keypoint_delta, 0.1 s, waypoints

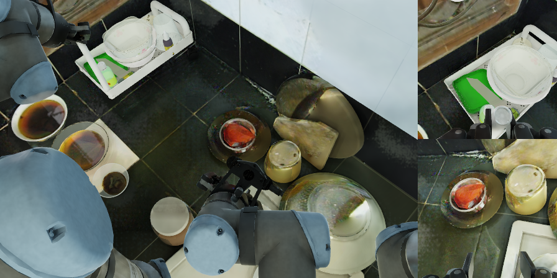R -7 736 292, 11 80 59, 82 26 -51, 55. L -367 610 633, 6 82 57, 99 -11 6, 19. Camera 887, -8 87 49, 100 9 0

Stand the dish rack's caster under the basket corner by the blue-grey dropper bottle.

R521488405491501496505467544 L501500500479502499516498501
